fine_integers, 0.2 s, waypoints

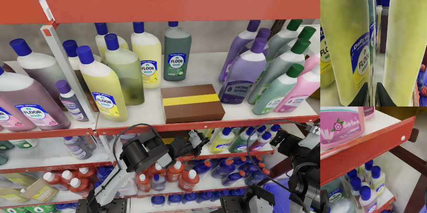R 168 -413 325, 80 -50 -33, -53 -85 0, 97. L 280 -179 86, 36 -93 -5, -93 -36 1, 9. Camera -86 77 821, 62 -3 -78, -3 -100 2
16848,-41337,32479,22462,-6378,15881,9729,27996,-17918,8644,15268,-10325,14382,942

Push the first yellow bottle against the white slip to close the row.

16865,-41341,32497,22484,-6378,15872,9776,27154,-15499,10290,16943,-8040,14942,925
